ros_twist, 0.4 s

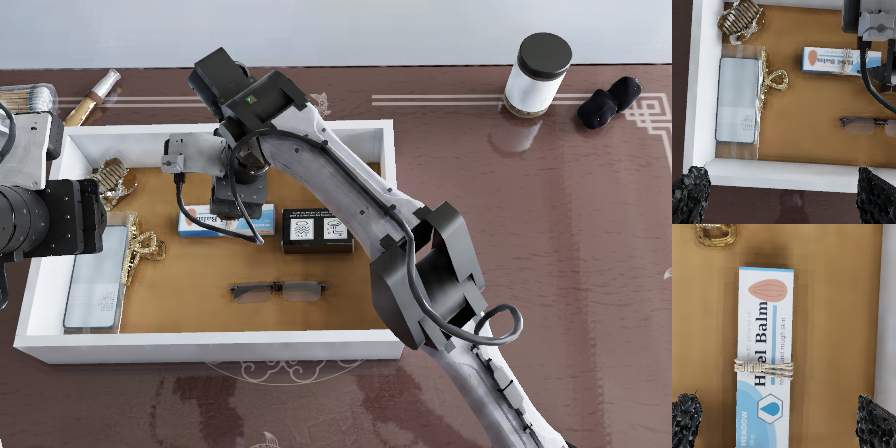R 410 150 102, 8 39 -92, 100 -2 8, 76. L 272 273 309, 43 -1 -90, 1 -100 1, 74. Camera -4 -1 860, 42 0 -91, -5 -100 -2

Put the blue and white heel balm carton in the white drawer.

right_twist: {linear: {x: -0.002, y: 0.000, z: 0.007}, angular: {x: 0.01, y: -0.01, z: 0.00}}
right_gripper: {position: 0.077}
left_twist: {linear: {x: 0.000, y: 0.000, z: 0.000}, angular: {x: 0.00, y: 0.00, z: 0.00}}
left_gripper: {position: 0.074}
